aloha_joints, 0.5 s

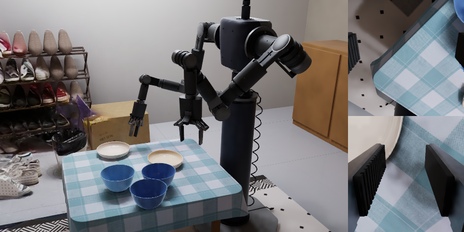R joints -84 83 98 -100 20 89 53, 523 -314 89, 32 19 -93, -79 -49 -37, 34. L joints -130 -106 88 -104 23 145 -32, 458 412 331, -4 -1 -100, 67 -74 -2, 74. Camera 997 1671 944, -33 -88 -34, -94 35 0
[-2.271, -1.844, 1.530, -1.811, 0.398, 2.526, -0.562, 0.99, -1.461, 1.442, 1.718, -1.740, 0.352, 1.561, 0.922, 0.45]

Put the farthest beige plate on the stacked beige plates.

[-2.271, -1.844, 1.530, -1.811, 0.398, 2.526, -0.562, 0.99, -1.455, 1.511, 1.743, -1.666, 0.231, 1.453, 1.060, 0.47]
